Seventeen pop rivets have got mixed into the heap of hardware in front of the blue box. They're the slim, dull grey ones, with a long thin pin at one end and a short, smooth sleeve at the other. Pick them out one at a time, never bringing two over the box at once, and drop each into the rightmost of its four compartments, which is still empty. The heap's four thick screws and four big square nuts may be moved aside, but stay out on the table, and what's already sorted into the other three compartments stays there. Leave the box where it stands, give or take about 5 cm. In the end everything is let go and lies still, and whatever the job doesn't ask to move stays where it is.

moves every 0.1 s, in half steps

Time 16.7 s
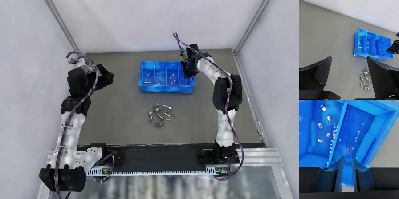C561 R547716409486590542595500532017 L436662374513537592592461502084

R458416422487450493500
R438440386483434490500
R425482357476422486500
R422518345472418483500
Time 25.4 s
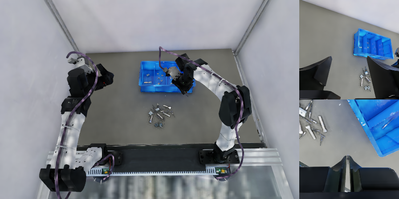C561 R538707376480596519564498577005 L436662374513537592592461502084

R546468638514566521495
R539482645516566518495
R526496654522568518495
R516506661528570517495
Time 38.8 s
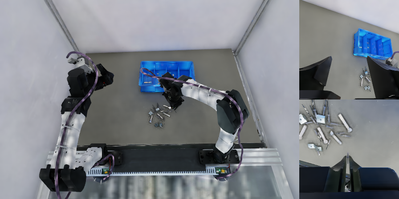C561 R523717354491598516588500548005 L436662374513537592592461502084

R500506502
hold
hold
hold
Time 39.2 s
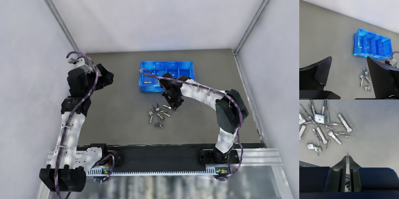C561 R523718354492598516588500548005 L436662374513537592592461502084

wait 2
R507488511502500502495
R516480520504500502495
R540456552509504505495
R560434580513508507495
R577422609517512508495
R584420616519510510495
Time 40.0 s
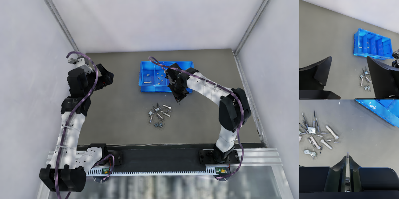C561 R531711367490597524591499542005 L436662374513537592592461502084

R576436619517506508495
R571454623515504509495
R558480631513504507495
R550498634513504507495
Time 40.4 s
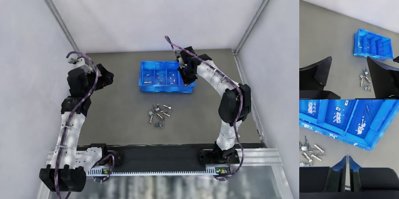C561 R542704389489593534594498534005 L436662374513537592592461502084

R538518635513504509495
R528528640517504510495
R516552613517502510495
R507574584515500509495
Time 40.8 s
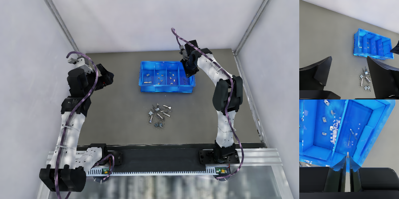C561 R547711407490591539596498529005 L436662374513537592592461502084

R501566548511496507495
R497554528509496507495
R498532518507496505495
R499516512505496506495
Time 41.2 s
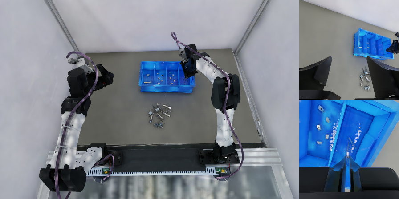C561 R547719410489590542596498529005 L436662374513537592592461502084

R501506510505496506495
R503506506
R504508504
R504508500
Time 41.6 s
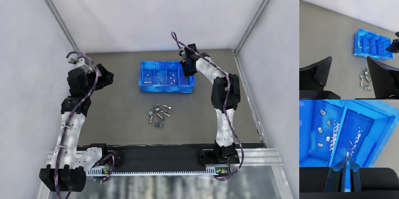C561 R546719412488589543595499530005 L436662374513537592592461502084

R502508498
R504504500
R502498502
R502496502
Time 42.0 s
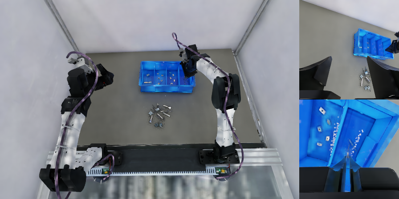C561 R547720411486589543595500531005 L436662374513537592592461502084

hold
hold
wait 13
R500496500500500498514
R500496500500500498506
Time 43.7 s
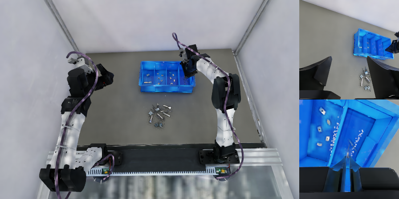C561 R547720411486589543595500531010 L436662374513537592592461502084

R500498500500500500505
hold
hold
hold
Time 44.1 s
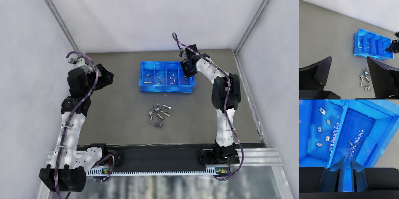C561 R547720411486589543595500531011 L436662374513537592592461502084

hold
R498480500
R498462498
R476424482496492498500
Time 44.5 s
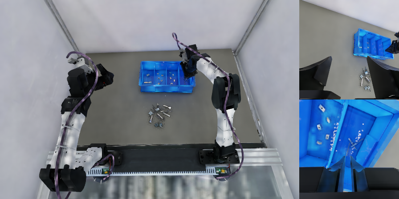C561 R547720410486590541595500531011 L436662374513537592592461502084

R455388468496484496500
R417402436489474495500
R385436397483464492500
R368484367477458488500
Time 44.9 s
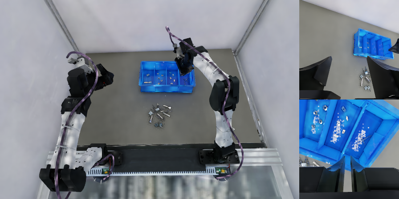C561 R535706403482591537591501542011 L436662374513537592592461502084

R369510363474458485500
R378524372476460484500
R387534375478464482500
R391548380480466480500
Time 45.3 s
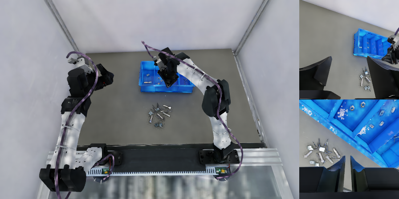C561 R514707384480595523579501562011 L436662374513537592592461502084

R390564383480466480500
R392586388480468478500
R395600394479468476500
R417590420486478481500
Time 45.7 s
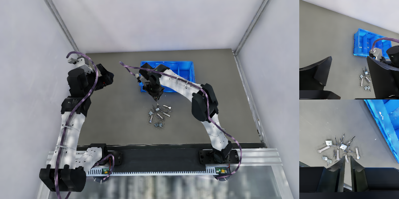C561 R496717366485598511565501576011 L436662374513537592592461502084

R438572442490488485500
R469544469495498490500
R487526493499502494500
R496518500499504494500
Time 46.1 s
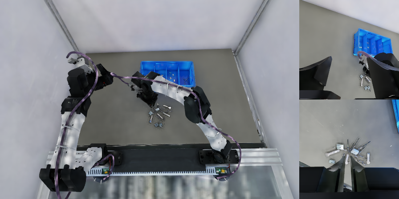C561 R491722361488599508561501579011 L436662374513537592592461502084

R498518500
R496518500
R498520498
R500518498
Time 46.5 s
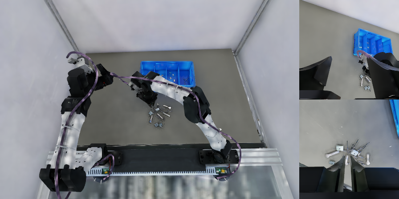C561 R490722362488599509562500579011 L436662374513537592592461502084

R501514494
R499506494
R498500496
R496496498
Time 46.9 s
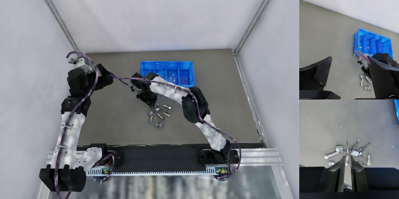C561 R491724361491599508562500578011 L436662374513537592592461502084

hold
hold
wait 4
R498518502500496500500
R496534504
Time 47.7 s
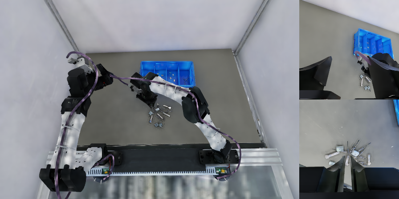C561 R490724361490599508562500578011 L436662374513537592592461502084

R494550505500494500500
R494562505500492500500
R498558502498492500500
R498548502500494500500
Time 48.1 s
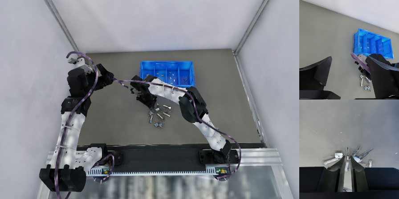C561 R490731361492599507561500579011 L436662374513537592592461502084

R496532502
R496522502
R498520502
R500520500
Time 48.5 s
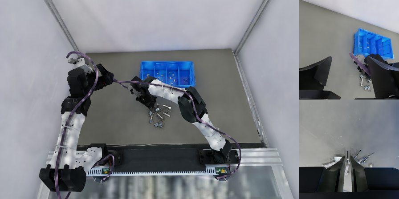C561 R489733362491599508561500579011 L436662374513537592592461502084

R502522498
R504522498
R504520498
R504518498
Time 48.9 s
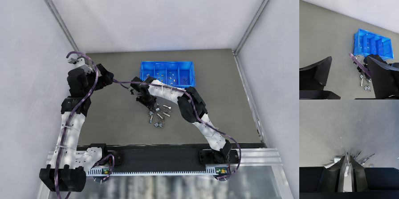C561 R489734362491599508561500579011 L436662374513537592592461502084

R504516498
R504516498
R504514498
R502510500
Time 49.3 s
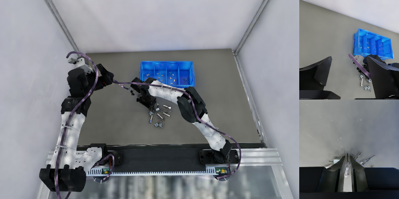C561 R490735361491599507560499580011 L436662374513537592592461502084

R500506500
R500504500
R500504500500498502489
R500504500500500502489
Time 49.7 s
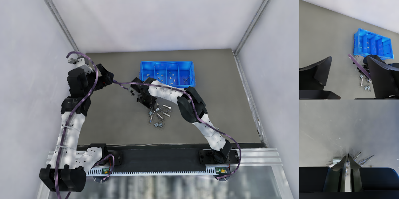C561 R490735362492599508560498580005 L436662374513537592592461502084

R498504500498500502494
R498504498
R498504498
R498504498
R498504498
R498504498
R498504498
R498504498
R498504498
R498504498
R498504498
R498504498
R498494498
R498484498498502504497
R498456498501502508497
R498430498503502510497
R498408498503502512497
R498386498505502514497
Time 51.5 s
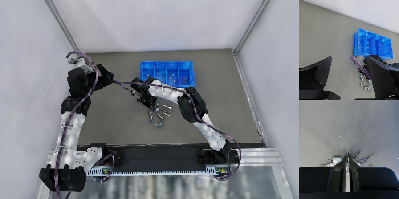C561 R491733361492599508559498581003 L436662374513537592592461502084

R496384500507502513497
R492390503508502515497
R494412503507502513497
R496434500505502510497
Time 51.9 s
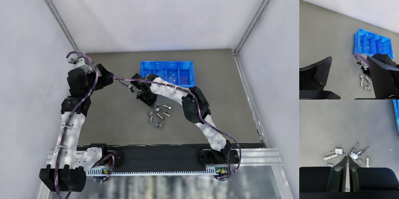C561 R490726362489599510559499581003 L436662374513537592592461502084

R498444500503502508497
R496446500503502508497
R496446500503502510497
R492446503505502510497
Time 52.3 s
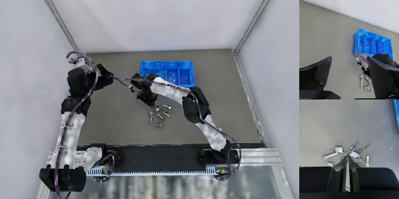C561 R491724361489599509559499581003 L436662374513537592592461502084

R492450503505502510497
R494460505505502508497
R496478502
hold
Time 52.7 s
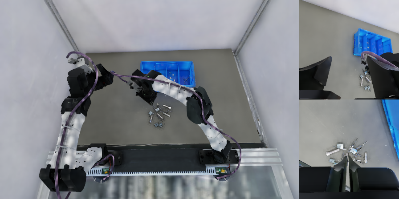C561 R489717362484598513559499581003 L436662374513537592592461502084

R502512498
R502514498
R502512500
R502512500
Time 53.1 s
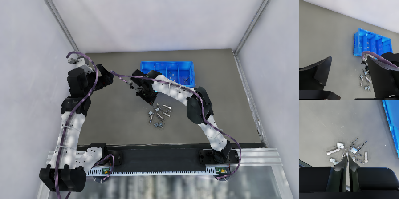C561 R489717362484598512560499580003 L436662374513537592592461502084

R502512500
R502512500
R502512500
R502512500
R502512500
R502512500
R502512500
R502510500
R500510500
R500508500
R500506500
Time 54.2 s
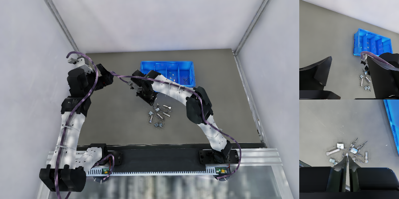C561 R490718362485598512560499580003 L436662374513537592592461502084

hold
hold
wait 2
R517492504
R531486509500504502497
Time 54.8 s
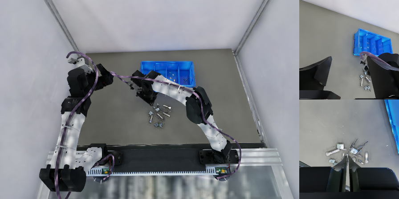C561 R490719362485598512560499580003 L436662374513537592592461502084

R574468521505514506497
R608438535509522511497
R632404557518530518497
R634382575525534526497
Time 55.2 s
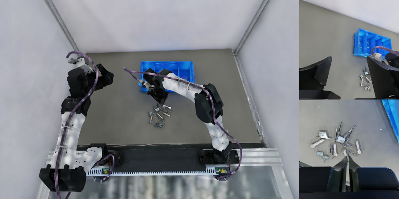C561 R505720363490599509567500574003 L436662374513537592592461502084

R629394583527532525497
R629416581524530520497
R624440592522530516497
R617452603520530514497
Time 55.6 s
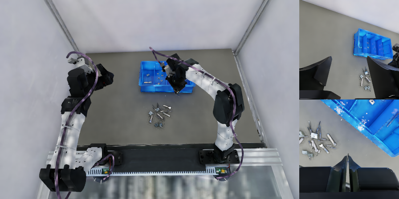C561 R529708378484596523583500556003 L436662374513537592592461502084

R601460622521528512497
R586462638523528512497
R560480657527528511497
R543510663525528511497
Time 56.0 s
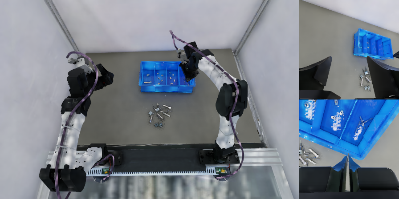C561 R545706397486593534592500539003 L436662374513537592592461502084

R523552624519522508497
R510576594517516506497
R500562556515510505497
R496542539515506505497
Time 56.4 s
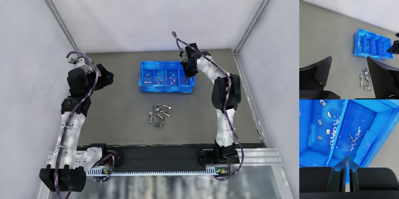C561 R547719408487592538595500533003 L436662374513537592592461502084

R497516530513504505497
R499498526512504503497
R498492522510502503497
R500494516506502501497
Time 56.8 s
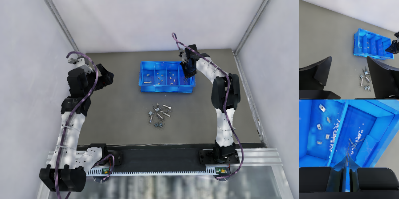C561 R547720410486590541595500532003 L436662374513537592592461502084

R503494512
R503496510
R503494510
R501494508
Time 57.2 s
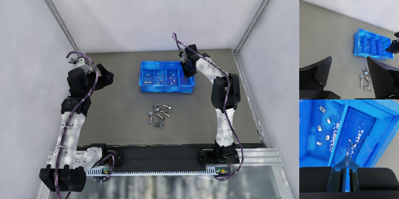C561 R547720411486590541595500532003 L436662374513537592592461502084

R501494506
R501494506
R500496504
R500496504
R498494504
R500494504
R500496504
R500496502
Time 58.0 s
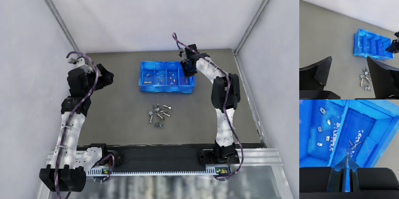C561 R546720411486590542595500532003 L436662374513537592592461502084

hold
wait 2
R500498500502500500515
R500498500502500500515
R500498500502500500513
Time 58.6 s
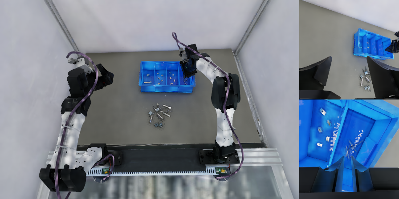C561 R546720412486589542595500532016 L436662374513537592592461502084

hold
hold
hold
R500500496
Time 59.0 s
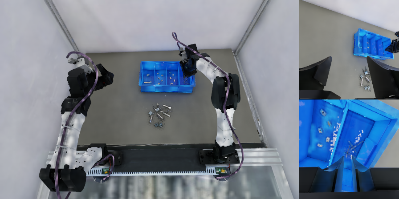C561 R546720412486589543595500532017 L436662374513537592592461502084

R499484494
R499470494
R489436473494504499500
R477402452490506497500
R457404416487512495500
R435422378483514494500
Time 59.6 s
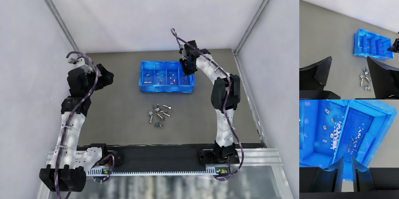C561 R544712408488591541596500528017 L436662374513537592592461502084

R424454347477516494500
R427484335473518493500
R437510338469522491500
R444522343469524489500
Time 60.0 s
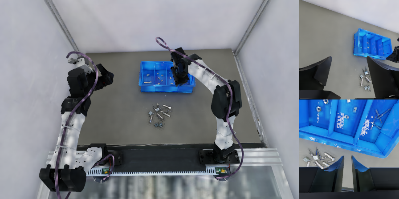C561 R530709386491595531597501523017 L436662374513537592592461502084

R444524349471526491500
R444524349475526490500
R447528351475526492500
R447534355477526492500
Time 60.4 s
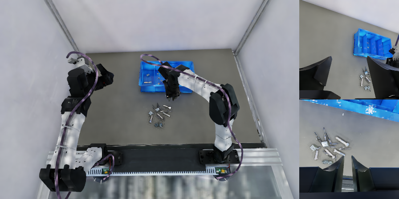C561 R520714368496598521599501516017 L436662374513537592592461502084

R450544360477526492500
R452552364477526492500
R463546391481522496500
R469538417488518497500
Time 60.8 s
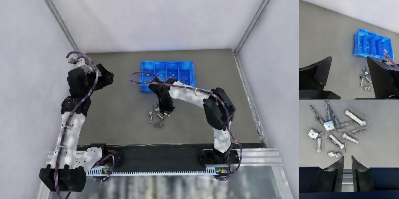C561 R512722348501599511600499507017 L436662374513537592592461502084

R483522453492514499500
R493510473496508498500
R500504482496504498500
R504504481
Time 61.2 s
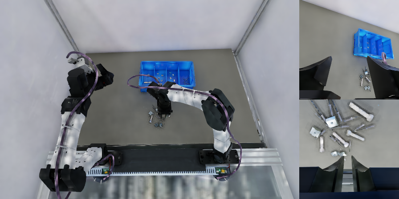C561 R509724345500600510600500501017 L436662374513537592592461502084

R506504481495500494500
R508504479495498494500
R508504481495498494500
R508502483495498494500
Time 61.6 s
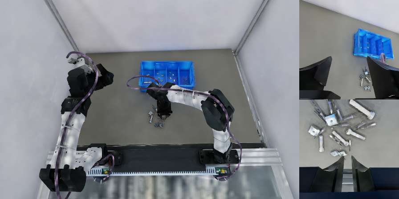C561 R509725344500600509600500501017 L436662374513537592592461502084

R507500491
R506498495
R504498498
hold
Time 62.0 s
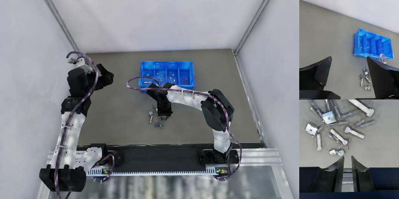C561 R510725343502600508600498502017 L436662374513537592592461502084

hold
hold
hold
R498498502
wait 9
R496510504502500504492
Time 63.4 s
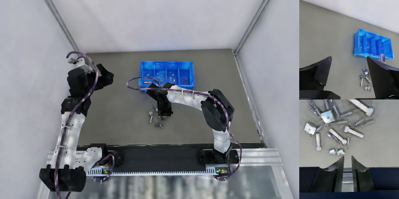C561 R510725342502600508600498502016 L436662374513537592592461502084

R497520506505502506492
R497532506505502508494
R500542504505502508500
R499534506505502506500
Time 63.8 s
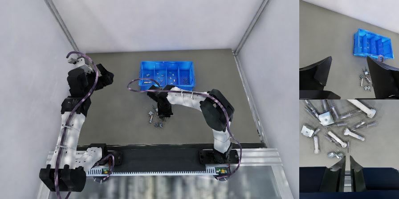C561 R510729342501600509600499502009 L436662374513537592592461502084

R497524508505502506500
R495512511503502506500
R501512506
R504512504
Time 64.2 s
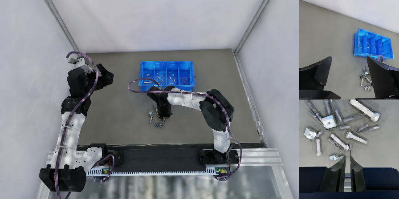C561 R509730343498599510600502501009 L436662374513537592592461502084

R506512501
R508510501
R508510501
R508510501
